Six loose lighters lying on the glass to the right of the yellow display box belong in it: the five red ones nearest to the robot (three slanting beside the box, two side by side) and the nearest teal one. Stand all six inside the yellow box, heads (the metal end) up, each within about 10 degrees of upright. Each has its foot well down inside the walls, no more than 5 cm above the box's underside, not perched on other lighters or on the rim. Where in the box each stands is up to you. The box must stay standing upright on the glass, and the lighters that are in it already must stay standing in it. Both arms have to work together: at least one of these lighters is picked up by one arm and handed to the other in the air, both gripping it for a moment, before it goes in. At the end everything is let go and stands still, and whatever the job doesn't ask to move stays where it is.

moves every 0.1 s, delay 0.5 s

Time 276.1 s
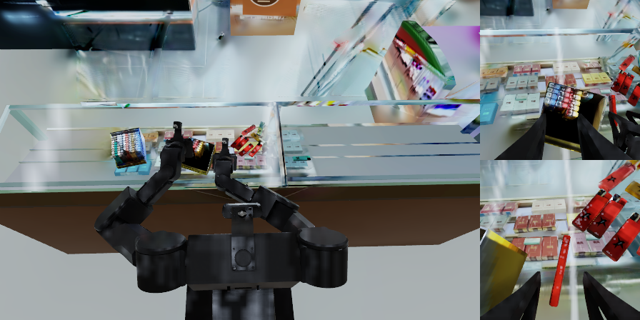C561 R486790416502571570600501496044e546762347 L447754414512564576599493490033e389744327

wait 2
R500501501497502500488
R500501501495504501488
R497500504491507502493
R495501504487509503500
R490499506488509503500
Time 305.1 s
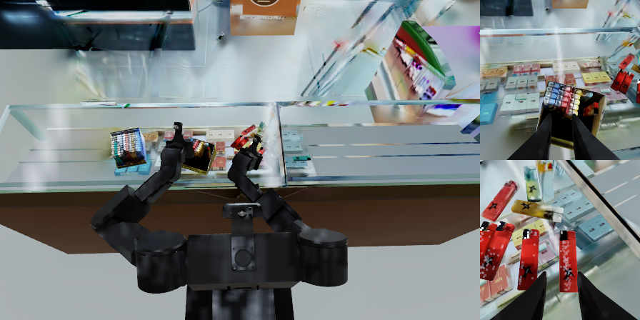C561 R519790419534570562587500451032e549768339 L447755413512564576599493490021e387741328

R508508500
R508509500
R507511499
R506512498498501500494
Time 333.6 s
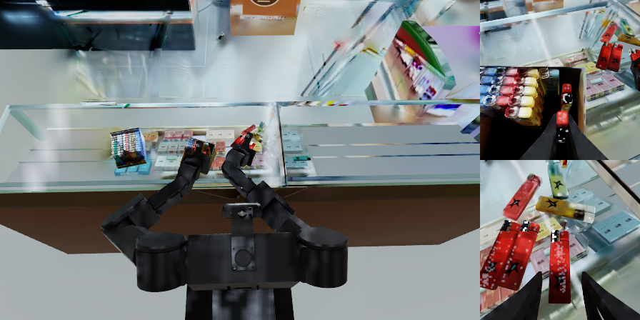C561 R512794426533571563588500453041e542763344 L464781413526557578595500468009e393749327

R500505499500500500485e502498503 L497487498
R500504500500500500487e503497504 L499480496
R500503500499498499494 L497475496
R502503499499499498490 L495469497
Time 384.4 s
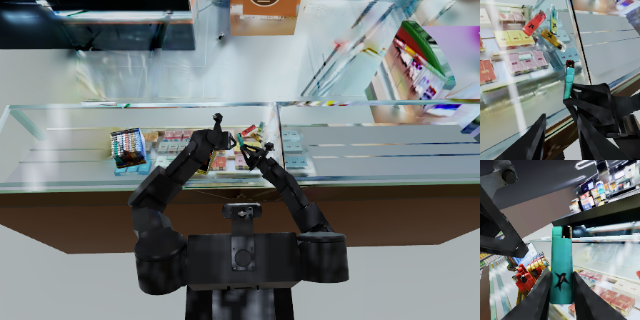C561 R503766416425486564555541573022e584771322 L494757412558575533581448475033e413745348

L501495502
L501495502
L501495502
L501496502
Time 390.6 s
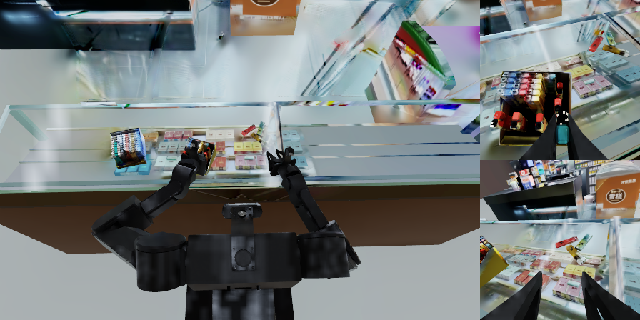C561 R534764408459520589591521536041e598770304 L463766404527556578595500468009e388746324

L497502500
L497502500
L497502500
L498502500
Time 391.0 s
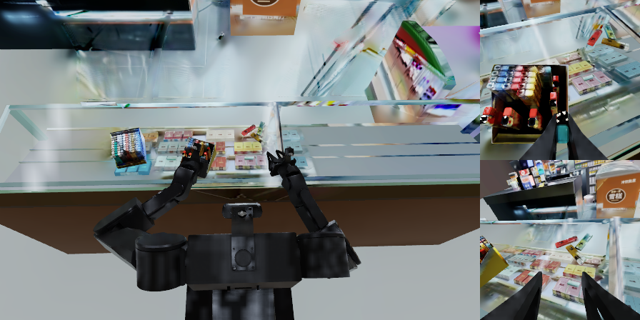C561 R534764408459520589591522536041e598770304 L464769403527557577594499467009e389747323

L498501500
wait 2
L499510503
L499519505500500501491
L499525504
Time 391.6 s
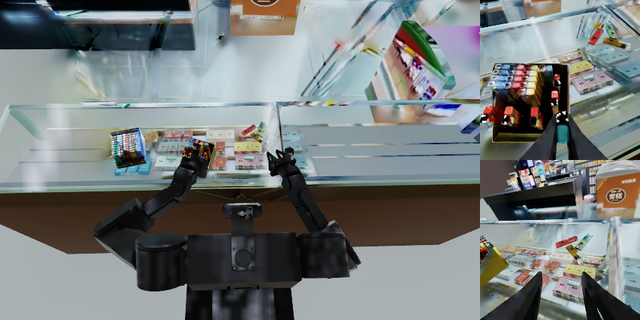C561 R534764408459520589591522536041e598770304 L463770403527558577595499467009e389748322

L502523502
L503519500
L503517499
L503513498
L504510497
L505507497
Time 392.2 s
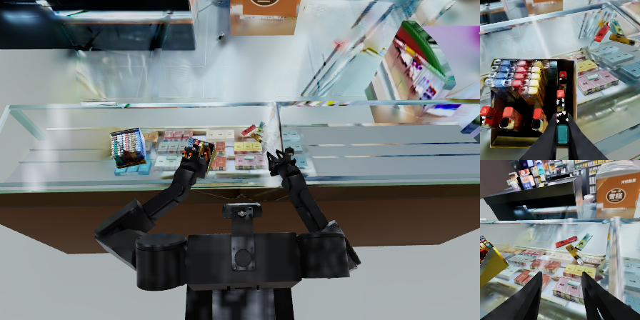C561 R534764408459520589591522536041e598770304 L462775405526557578595500468009e390749321

L505506497
L506505497499501500514
L506504497499501500513
L506504496499502500511
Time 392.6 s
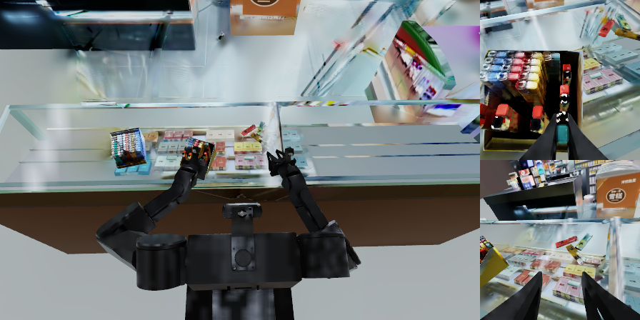C561 R534764408459520589591522536041e598770304 L461780406525557578595501469009e390750321

L505504497
L504504497
L503502498
L502501499
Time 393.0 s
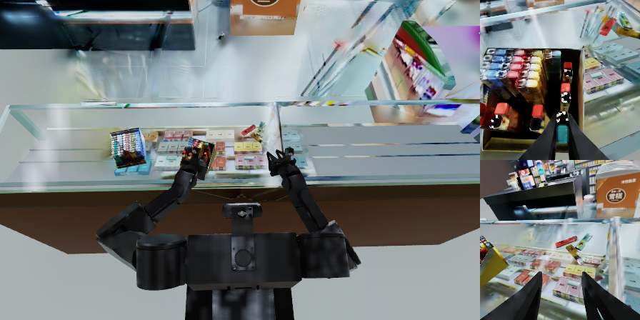C561 R534764408459520589591522536041e598770304 L461780406525557578595501469015e390751320

L500498499
L498494500
L498489499
L497485499
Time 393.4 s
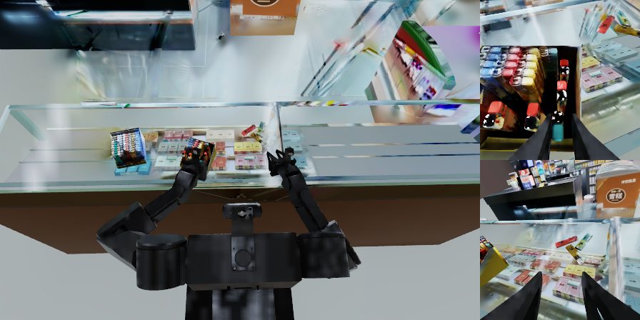C561 R534764408459520589591522536041e598770304 L462781406526557578595501468020e391751321

L498478498
L496473499
L492463499
L491455498503499500500e490489500
L492460500504499499500e492492498
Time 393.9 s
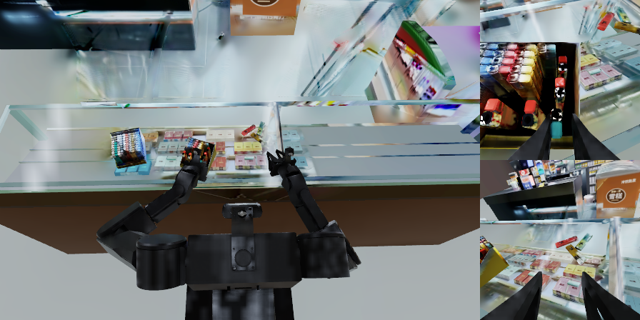C561 R534764408459520589591522536041e598770304 L462782405526559577595500468020e391751321

L485464504506498498500
L474468505504496500500
L475473506504496501500
L474476509504496500500
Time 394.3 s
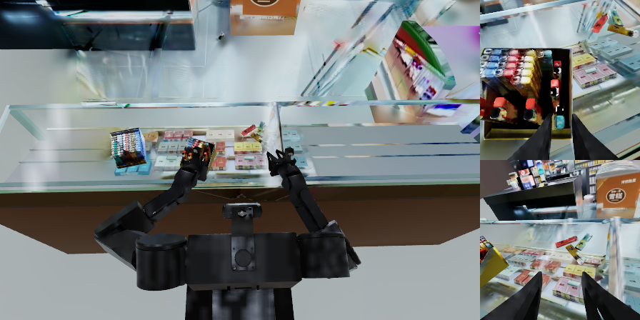C561 R534764408459520589591522536041e598770304 L462775402526561575594500467020e389749321

L470481510504495499500
L463480512505494500500
L460483511503493500500
L462486511503493500500
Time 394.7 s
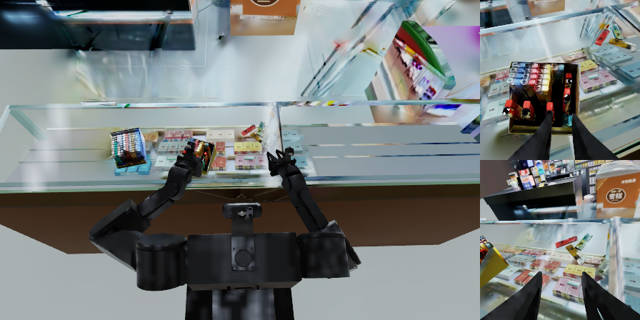C561 R534764408459520589591522536041e598770304 L457765402524558578596500470020e386746319

L462489511503493501500
L471494507502495502500
L477494505501496501500
L478494505501496500500e495498491
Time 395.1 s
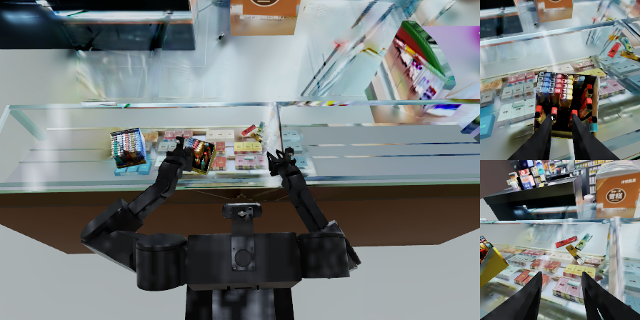C561 R534764408459520589591522536041e598770304 L448759406521555581597499476020e381741317

L475492506502496501500e495498491
L477494505501496501500
L481494504501496501500
L482494504501497501500
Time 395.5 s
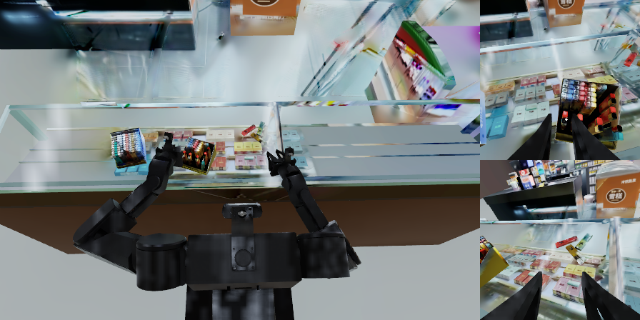C561 R534764408459520589591522536041e598770304 L438756409516552584598500482020e378738314

L484494503501497500500
L482494503501496501500
L484494503501497501500
L485495502
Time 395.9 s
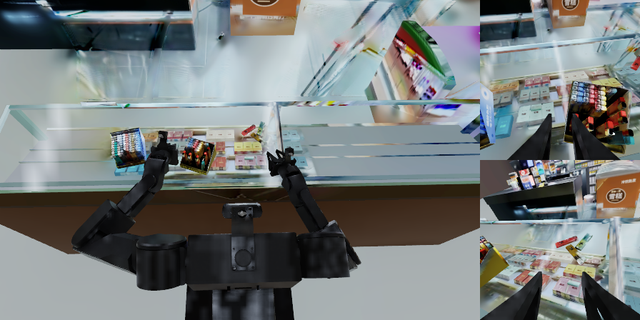C561 R534764408459520589591522536041e598770304 L433755410514551585599500484020e377738312

L487495502
L489495501
L492496501
L492495501
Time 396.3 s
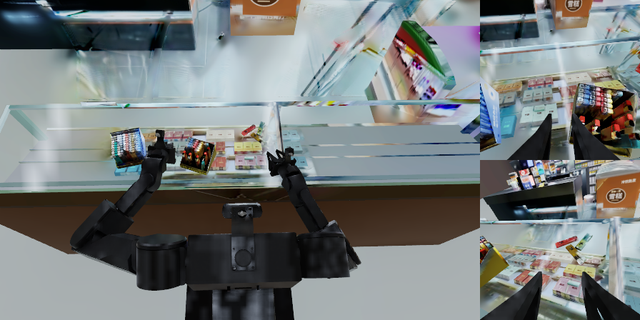C561 R534764408459520589591522536041e598770304 L430754411512551585599499486020e377738311

L492496500
L492495501
L493497500
L496498500
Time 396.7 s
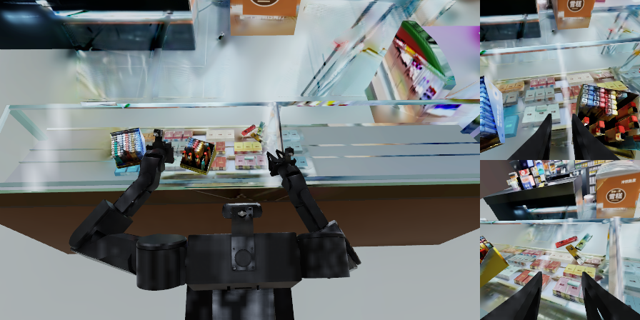C561 R534764408459520589591522536041e598770304 L429754411511551585599500487020e376737311

hold
hold
hold
hold
hold
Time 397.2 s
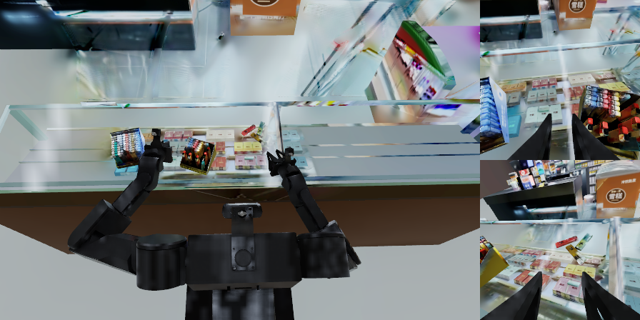C561 R534764408459520589591522536041e598770304 L427753411510550586599500489020e376737311

hold
hold
hold
hold
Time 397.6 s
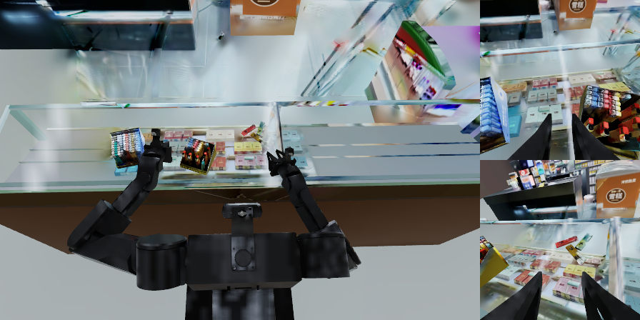C561 R534764408459520589591522536041e598770304 L427753411510550586599500489020e376736311

hold
hold
hold
hold
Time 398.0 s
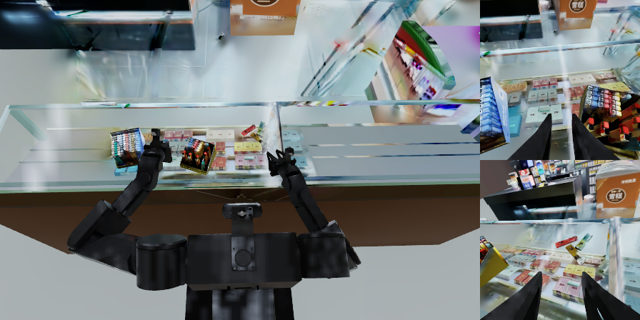C561 R534764408459520589591522536041e598770304 L427753411510550586599500489020e376736310

done
